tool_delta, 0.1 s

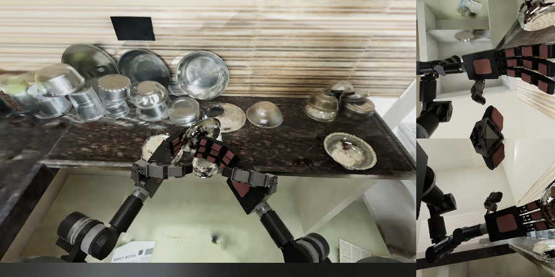R 21 488 312, -28 -84 46, -80 47 37, 116, tips -34 85 168, 55 207 225, 59 229 195, 62 253 166. L -44 502 339, 59 -76 26, -53 -61 -58, 117, tips -33 -91 164, 63 -217 210, 53 -243 184, 54 -258 150. Base. Camera 685, 0 75 66, 100 1 0

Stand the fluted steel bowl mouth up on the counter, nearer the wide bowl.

R505495498506507504499t500500500i499500500m499500500 L495496501500496502499t500500500i499500500m500500500r500500500 B500500500
